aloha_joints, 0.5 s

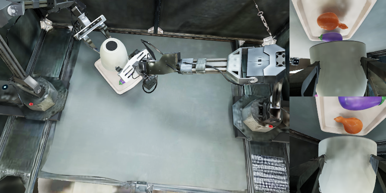R joints -8 29 -5 137 -34 58, 164 124 121, 45 53 -71, -79 60 -5, 66. L joints 72 12 24 -47 77 -51, 238 218 123, -44 -60 -67, 79 -61 2, 66. Camera -270 -2 846, 37 3 -93, 10 -100 1
[1.261, 0.214, 0.425, -0.812, 1.337, -0.892, 0.99, -0.136, 0.506, -0.095, 2.398, -0.590, 1.014, 1.00]

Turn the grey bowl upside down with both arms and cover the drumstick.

[1.219, 0.241, 0.420, -0.814, 1.349, -0.904, 0.96, -0.188, 0.512, -0.127, 2.414, -0.549, 0.995, 1.00]
